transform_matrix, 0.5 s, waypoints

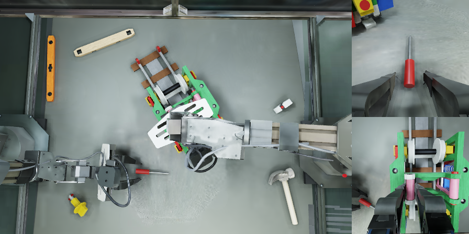R 90 1 130, 22 13 -97, 52 -86 0, 14. L -62 105 14, -5 -83 -55, -100 6 0, 34. Camera -4 0 845, 13 -1 -99, 1 -100 1
right matrix: 0.829 0.516 0.217 0.090 0.500 -0.857 0.129 0.001 0.253 0.002 -0.968 0.130; gripper: 0.014
left matrix: -0.033 -0.998 -0.046 -0.062 -0.553 0.057 -0.832 0.105 0.833 -0.003 -0.554 0.014; gripper: 0.034

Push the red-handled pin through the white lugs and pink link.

right gripper: 0.000
left matrix: -0.030 -0.999 -0.044 -0.061 -0.552 0.053 -0.832 0.104 0.834 -0.001 -0.552 0.016; gripper: 0.000
